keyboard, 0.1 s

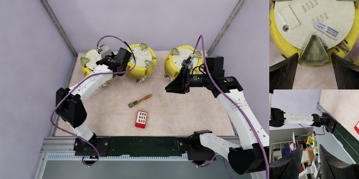R 136 532 310, -93 30 21, 32 94 13, 29. L -194 621 515, -62 42 66, 73 -1 69, 60. Camera 852, -3 87 50, 100 4 0

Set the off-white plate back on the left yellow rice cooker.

L> a1 r1 x41
